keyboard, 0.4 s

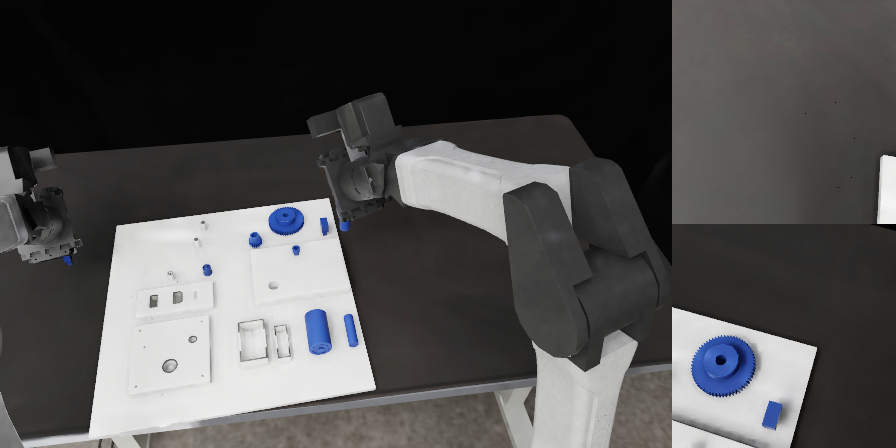R 12 597 583, -33 70 63, 89 0 46, 13. L -435 654 551, -25 72 64, 93 1 36, 7. Camera 707, 0 73 68, 100 1 0

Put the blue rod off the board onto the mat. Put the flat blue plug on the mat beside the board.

R> d38 f4 w25 e5 x13 L> a2 f17 s1 k1 x7
